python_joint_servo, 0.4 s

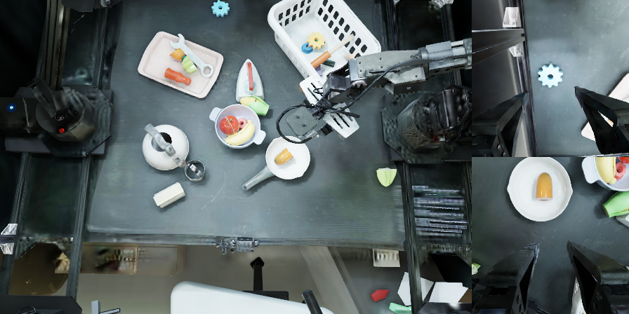R joints 1 -10 32 7 58 -38, -33 -154 131, -11 16 -98, 79 61 1, 35. L joints 42 38 -30 0 76 40, 369 70 101, 7 -9 -99, -100 -3 -7, 62. Camera -287 26 870, 22 0 -97, 2 -100 0
right.servo_j([0.020, -0.179, 0.559, 0.128, 1.010, -0.671])
right.gripper.move(0.035)
left.servo_j([0.738, 0.658, -0.531, 0.004, 1.330, 0.690])
left.gripper.move(0.062)

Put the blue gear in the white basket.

right.gripper.move(0.036)
left.servo_j([0.760, 0.741, -0.486, 0.010, 1.295, 0.733])
